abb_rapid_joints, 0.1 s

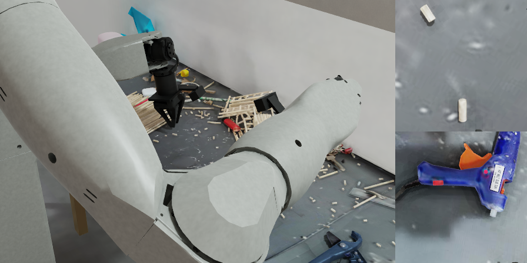R joints -17 -59 30 100 -5 -8 78, 476 -284 159, -9 57 -82, 99 16 0, 46. L joints 9 17 -18 -96 -66 50 92, 526 151 40, 9 -14 -99, -87 -50 0, 24. Camera -136 -877 703, 51 70 -49, 81 -59 0
T_ROB_R: MoveAbsJ [-16.5,-59.3,29.9,100.0,-5.1,-8.3,77.9], vmax, fine, tool0;
T_ROB_R: g_MoveTo 45.8;
T_ROB_L: MoveAbsJ [8.6,17.2,-17.8,-95.7,-66.3,50.0,91.5], vmax, fine, tool0;
T_ROB_L: g_MoveTo 23.7;

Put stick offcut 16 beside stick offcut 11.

T_ROB_R: MoveAbsJ [-16.2,-59.3,29.9,100.1,-5.0,-7.9,77.6], vmax, fine, tool0;
T_ROB_R: g_MoveTo 46.2;
T_ROB_L: MoveAbsJ [7.8,16.7,-17.7,-95.5,-66.1,49.8,90.7], vmax, fine, tool0;
T_ROB_L: g_MoveTo 24.2;
